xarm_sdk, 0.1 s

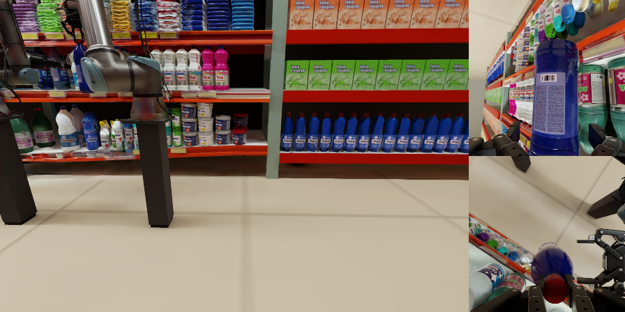R 409 160 858, 0 0 -100, -55 84 0, 30. L 377 210 723, 54 -83 -16, 84 54 1, 87. Camera -962 -732 644, 95 3 -30, 3 -100 0
right.set_servo_cartesian([409.2, 159.6, 858.0, -179.9, -0.1, -146.9])
right.set_gripper_position(293)
left.set_servo_cartesian([376.6, 210.1, 723.2, 177.6, 80.9, 120.5])
left.set_gripper_position(848)

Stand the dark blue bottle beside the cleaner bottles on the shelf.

right.set_servo_cartesian([409.3, 159.6, 858.0, -180.0, -0.1, -146.9])
right.set_gripper_position(0)
left.set_servo_cartesian([388.2, 197.2, 718.2, 177.8, 80.9, 120.8])
left.set_gripper_position(850)
